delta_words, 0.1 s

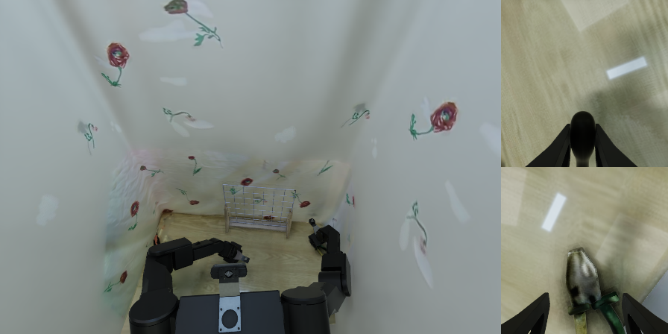R 359 1300 578, -8 98 17, 90 0 43, 59. L -74 1284 487, 36 92 16, -42 31 -85, 19. Camera 1347, -1 75 66, 100 1 0

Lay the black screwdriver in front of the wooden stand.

R right 0 tipaway 0 open 1 L right 13 up 3 away 6 tipaway 3 cw 10 tipleft 1 close 19
